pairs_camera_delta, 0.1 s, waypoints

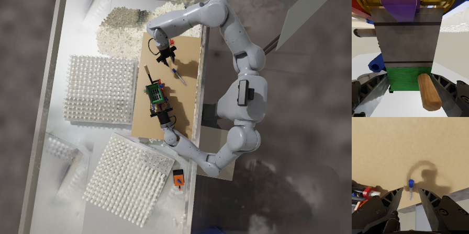R -34 -348 1061, 28 43 86, 77 -63 6, 35. L -112 -109 954, -30 -94 -16, -95 31 -3, 70. Camera 1167, 0 -7 -100

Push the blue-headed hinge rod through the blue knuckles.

R: position x=+14 y=+19 z=+32 rotation rx=-0.1 ry=+0.7 rz=-0.2 grip=-1 | L: position x=+0 y=+0 z=+0 rotation rx=+0.7 ry=+0.2 rz=-0.1 grip=-41
